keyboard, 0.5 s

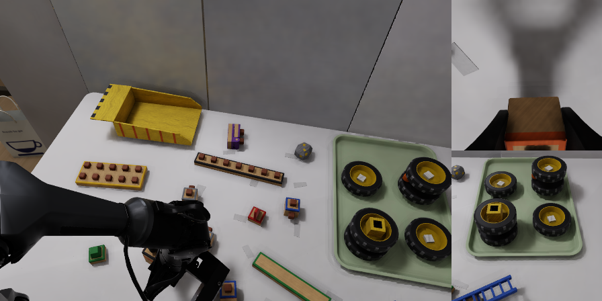R 322 436 64, 16 48 86, 98 0 -18, 100. L -101 639 230, -23 96 13, -50 0 -86, 31. Camera 693, 0 78 62, 100 0 0

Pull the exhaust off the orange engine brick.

L> w1 x31
